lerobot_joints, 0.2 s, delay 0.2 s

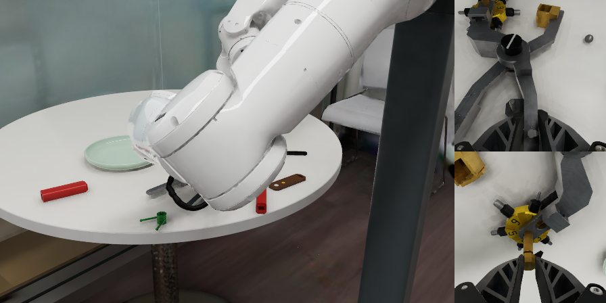R joints 12 -79 -44 -98 -3 36 59, 442 -88 71, 41 -29 -87, 57 82 0, 15. L joints 68 -40 -38 -98 -20 20 -42, 355 64 15, 12 -69 -71, -98 -18 0, 12. Camera -180 770 465, 53 -75 -39, -82 -58 0
{"right_j1.pos": 11.8, "right_j2.pos": -78.9, "right_j3.pos": -44.4, "right_j4.pos": -98.4, "right_j5.pos": -2.8, "right_j6.pos": 36.2, "right_j7.pos": 58.6, "right_grip.pos": 14, "left_j1.pos": 68.2, "left_j2.pos": -39.9, "left_j3.pos": -38.0, "left_j4.pos": -98.4, "left_j5.pos": -19.9, "left_j6.pos": 20.3, "left_j7.pos": -41.9, "left_grip.pos": 11}

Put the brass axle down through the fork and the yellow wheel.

{"right_j1.pos": 9.9, "right_j2.pos": -79.4, "right_j3.pos": -45.0, "right_j4.pos": -97.1, "right_j5.pos": -3.3, "right_j6.pos": 36.6, "right_j7.pos": 57.6, "right_grip.pos": 0, "left_j1.pos": 68.2, "left_j2.pos": -39.9, "left_j3.pos": -38.0, "left_j4.pos": -98.4, "left_j5.pos": -19.9, "left_j6.pos": 20.3, "left_j7.pos": -41.9, "left_grip.pos": 0}
